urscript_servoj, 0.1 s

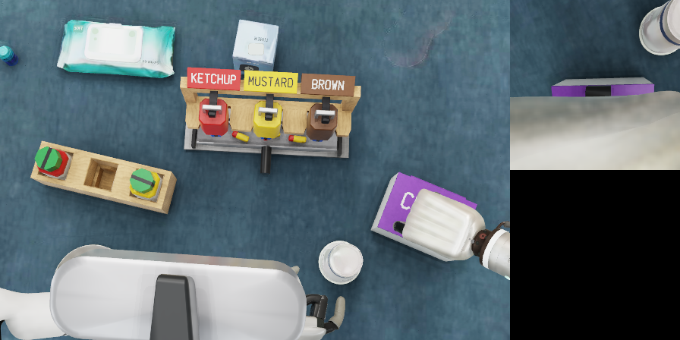R joints 51 -55 -17 -95 -113 51 -12, 300 -251 118, -21 -5 -98, 38 91 -13, 38, tips -19 93 122, -34 131 145, -32 81 87, -42 81 67, -56 83 55. L joints -36 -105 -13 -86 157 36 63, 210 -74 108, 65 -40 -64, -50 -86 3, 75, tips -2 81 134, 11 149 146, 18 80 84, 35 78 77, 50 82 63. Camera 205 21 1124, 18 1 -98, 5 -100 0
servoj([0.8817, -0.9574, -0.2987, -1.6570, -1.9745, 0.8912, -0.2127]) # right
rq_move(160) # right
set_thumb([-0.019, 0.093, 0.122]) # right
set_index([-0.034, 0.131, 0.145]) # right
set_middle([-0.032, 0.081, 0.087]) # right
set_ring([-0.042, 0.081, 0.067]) # right
set_little([-0.056, 0.083, 0.055]) # right
servoj([-0.6344, -1.8285, -0.2291, -1.5065, 2.7344, 0.6227, 1.1017]) # left
rq_move(70) # left
set_thumb([-0.002, 0.081, 0.134]) # left
set_index([0.011, 0.149, 0.146]) # left
set_middle([0.018, 0.080, 0.084]) # left
set_ring([0.035, 0.078, 0.077]) # left
set_little([0.050, 0.082, 0.063]) # left

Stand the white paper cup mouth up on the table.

rq_move(143) # right
set_thumb([-0.019, 0.094, 0.122]) # right
set_index([-0.034, 0.130, 0.145]) # right
servoj([-0.6282, -1.8772, -0.2204, -1.4726, 2.7155, 0.6126, 1.1523]) # left
rq_move(53) # left
